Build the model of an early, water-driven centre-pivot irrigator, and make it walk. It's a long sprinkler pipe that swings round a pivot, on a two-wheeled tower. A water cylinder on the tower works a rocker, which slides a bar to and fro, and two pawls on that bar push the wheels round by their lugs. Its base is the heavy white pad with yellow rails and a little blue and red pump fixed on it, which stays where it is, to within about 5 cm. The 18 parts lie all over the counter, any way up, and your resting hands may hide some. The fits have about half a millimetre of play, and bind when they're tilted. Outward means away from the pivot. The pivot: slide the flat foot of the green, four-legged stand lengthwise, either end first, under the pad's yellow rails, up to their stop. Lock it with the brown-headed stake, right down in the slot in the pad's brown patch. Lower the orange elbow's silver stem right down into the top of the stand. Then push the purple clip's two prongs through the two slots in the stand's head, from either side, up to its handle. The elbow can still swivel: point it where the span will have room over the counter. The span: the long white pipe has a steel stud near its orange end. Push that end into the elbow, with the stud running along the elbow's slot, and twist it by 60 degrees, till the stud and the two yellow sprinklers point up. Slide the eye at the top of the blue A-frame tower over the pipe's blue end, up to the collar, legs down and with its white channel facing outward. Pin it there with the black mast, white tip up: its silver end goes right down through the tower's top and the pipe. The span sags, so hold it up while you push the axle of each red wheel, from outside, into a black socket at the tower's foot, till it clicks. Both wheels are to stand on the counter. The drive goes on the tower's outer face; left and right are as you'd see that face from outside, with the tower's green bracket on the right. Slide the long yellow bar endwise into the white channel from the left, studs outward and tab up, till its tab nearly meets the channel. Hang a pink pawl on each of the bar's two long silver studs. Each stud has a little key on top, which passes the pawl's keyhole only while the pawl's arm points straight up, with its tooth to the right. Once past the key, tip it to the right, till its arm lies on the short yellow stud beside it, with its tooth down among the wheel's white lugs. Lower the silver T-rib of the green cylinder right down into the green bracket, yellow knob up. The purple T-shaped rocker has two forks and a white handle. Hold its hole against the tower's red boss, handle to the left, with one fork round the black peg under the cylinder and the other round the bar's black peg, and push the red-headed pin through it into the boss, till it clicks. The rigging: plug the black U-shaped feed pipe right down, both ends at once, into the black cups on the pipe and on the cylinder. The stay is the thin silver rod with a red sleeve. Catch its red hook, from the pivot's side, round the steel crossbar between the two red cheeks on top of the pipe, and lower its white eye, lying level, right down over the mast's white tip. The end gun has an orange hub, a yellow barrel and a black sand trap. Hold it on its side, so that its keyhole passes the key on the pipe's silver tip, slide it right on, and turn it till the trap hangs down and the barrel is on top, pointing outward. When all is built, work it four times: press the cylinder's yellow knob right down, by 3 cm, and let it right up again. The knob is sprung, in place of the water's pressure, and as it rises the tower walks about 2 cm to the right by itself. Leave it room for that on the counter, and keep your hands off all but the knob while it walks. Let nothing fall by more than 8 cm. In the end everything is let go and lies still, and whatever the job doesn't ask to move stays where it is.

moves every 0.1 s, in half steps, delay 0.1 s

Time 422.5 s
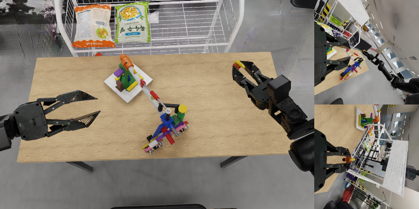C568 R567670358459528587583472549021e617637219 L466636306589526536517555418029e399642201

R474474491501488490490 L543480518502506502500
R469472484499486486490 L555478525502508502500
R465460486501482484490 L563472528504510504500
R474472491503488488490 L543480516504506502500
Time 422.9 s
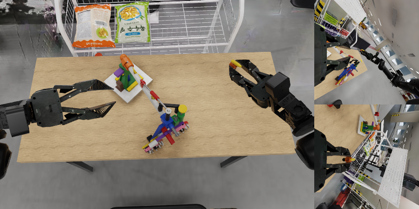C568 R562665355452532582575465557021e621632221 L476632311591528532512556418029e398642211

R476474491503490488490 L543480518502506502500
R471474484499486484490 L555480525502508502500e505494562
R467460484499482482490 L563472528504508502500
R476470491501488488490 L541484518
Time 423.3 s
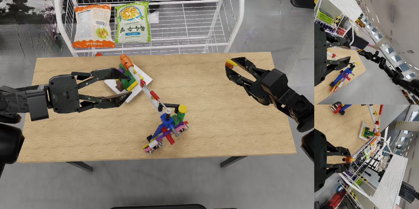C568 R557660352448538577565458564021e625627223 L487627315592529528507558419029e399641222

R476472491501490488490 L543482518502506502500
R471474482499486484490 L557482525502508502500
R467458484501482482490 L565478528502510502500
R479474489501488488490 L543486518502506502500
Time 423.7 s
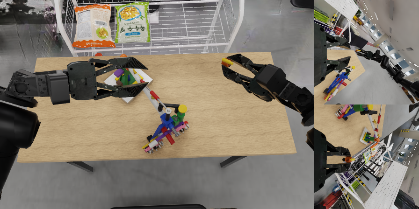C568 R552654349445544571553452570021e627621227 L497623320592530524502559420029e403641234

R476472491503490488490 L545490517502506502500
R471472482499486482490 L559496521502508502500
R465456482501484480490 L569494522502508502500
R461452478499488474490 L567506518500506502500
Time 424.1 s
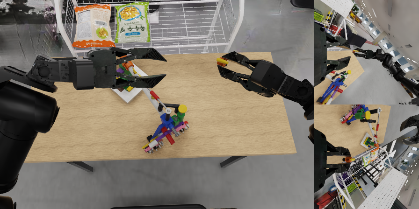C568 R548649347444549567543448574021e628617230 L506622324593531521498561421029e409640243

R454452471498488468490 L565516514500506502500
R461460482501490480490 L542516506
R465468482503492484490 L516504501
R469478476499492478490
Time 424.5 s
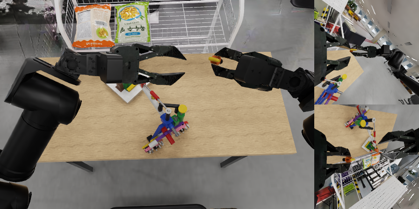C568 R541641342449560562527442577021e627614239 L518624326593533517494561421029e416640250

R461470476501492480490
R475480487501496488490
R479486487501498490490
R483490487501500488490
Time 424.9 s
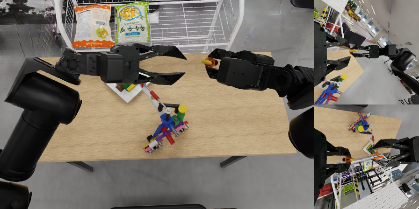C568 R536637338455567559516440579021e623612248 L518624327593532517494561421029e416640250

R479488485501498490490
R485490489500500492490
R486492491500500492490
R484492491500500492490
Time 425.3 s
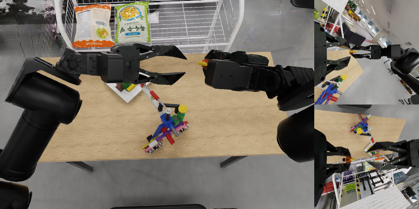C568 R533636336461571559511440579021e620609255 L518624327593532517494561421029e416640250

R486492491502500492490
R486492491502500494490
R492496494
R496496498
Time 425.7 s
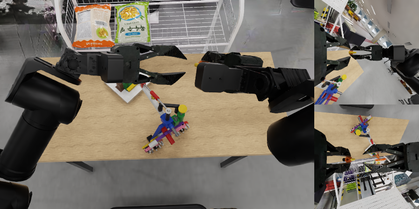C568 R531635334465572560509439579021e617607259 L518624327593532517494561421029e416640250

hold
hold
L516506505
L528512508
L528512506
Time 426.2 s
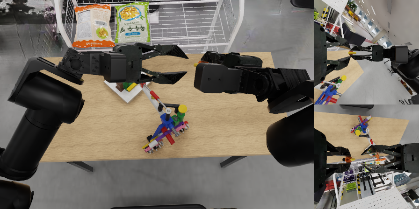C568 R531634334465572560509439579021e617607259 L520624327593532518494561421029e417640251

L522508505
L518506503
L516506501
L514504503
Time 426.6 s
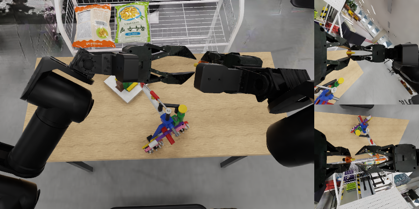C568 R531634334465572560509439579021e617607260 L525626328593532518494561421029e420641252

L512504503
L512504503
L514506503
L508504500498500500471
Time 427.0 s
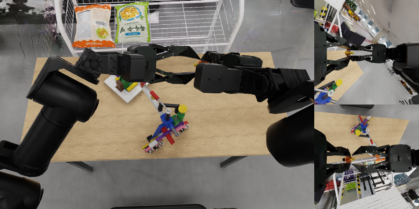C568 R531634334465572560509439579021e617607260 L527627329593532518494561421029e422641253

L502500500498500500471
L500498500500500500481
L500498498500500500493
L500500498500500500493
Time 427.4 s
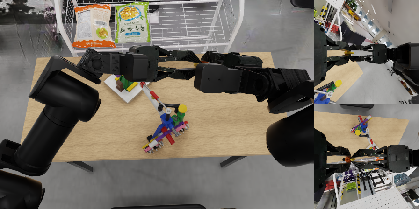C568 R531634334465572560509439578021e617607260 L528627329593533518494560420008e422641254

L500498498500500500493
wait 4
R500500500500500500514
R500500500500500500510
R500500500498500500508
hold
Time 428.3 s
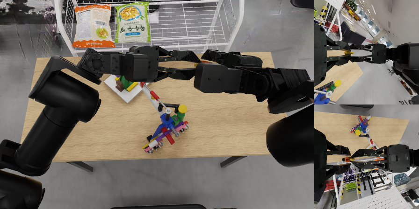C568 R531634334465572560509439579029e617607260 L528627329593533518494560420008e422641254

hold
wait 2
R504492492
R509484486
R515466479
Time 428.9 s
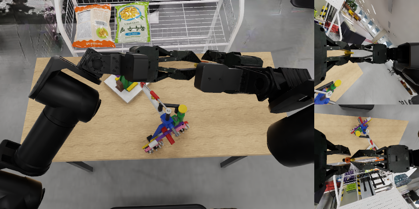C568 R531634333465573559509440579030e617606260 L528627329593533518494560420008e422641253

R518458471
R511470483
R502490496
hold
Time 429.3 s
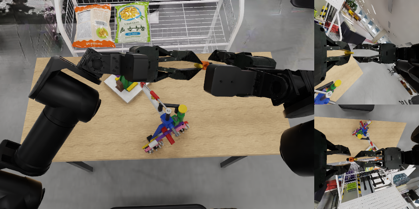C568 R534628329465572559509439579030e620604257 L528627329593533518494560420008e422641254

hold
R517478475496500508500 L520470501510492503493
R533458450489500517500 L540438500520484503493
R545474454491502522500 L541446480524486501493
R550508461491502522500 L524480471522488503493
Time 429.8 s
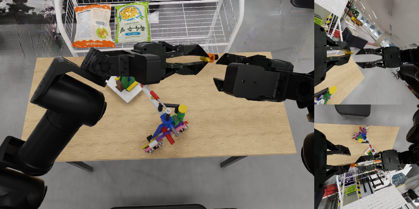C568 R538624322459572555513445582030e623605251 L532620330590532528500567426008e423641255

R554526459487502519500 L514500471518486505493
R538516474491502512500 L511498479512492503493
R537522476491502512500 L504516462512494503493
R544532470489502517500 L493536454518490503493
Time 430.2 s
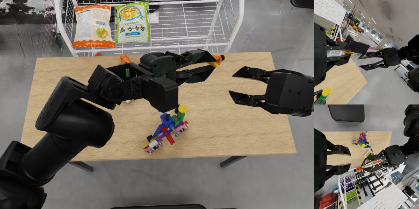C568 R546627316452571551520452585030e629612234 L535619326587530538503575434008e423643252

R556542467485504521500e492556393 L498546434518492503493
R539528478491504514500e492532429 L501530454512496503493
R539528480491504512500 L503526452512498503493
R544534472489500517500 L497530448522496503493
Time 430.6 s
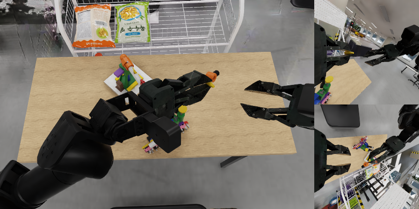C568 R555633309443568546526462589030e628623215 L533626317583527549506583445008e416647240

R554542471487504519500 L502540430522498505493
R539528482491504512500 L501528452512500503493
R537526480491502512500 L499530454512502501493
R546534472489502517500 L489538453520500503493
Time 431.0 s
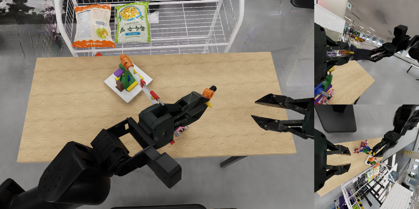C568 R563640304435564541530473591030e622630202 L531632307581521554505590457008e410647230

R556542471485504521500 L489552439520502505493
R537528480491502514500 L494532460512502503493
R537528482491504512500 L494536460512506501493
R544534472489502515500 L486538455520508499493
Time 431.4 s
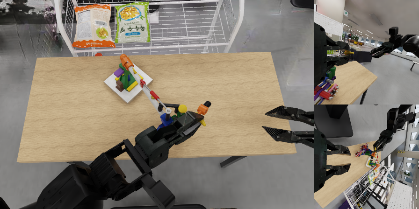C568 R571646298428559537534484593030e617635194 L529640298581515556503595470008e403645221

R552540471487502519500 L481562449518510503493
R535526482491502512500 L488540467512506503493
R529520488494504508500 L488542469510508503493
R529520482493502510500 L484544459514514499493
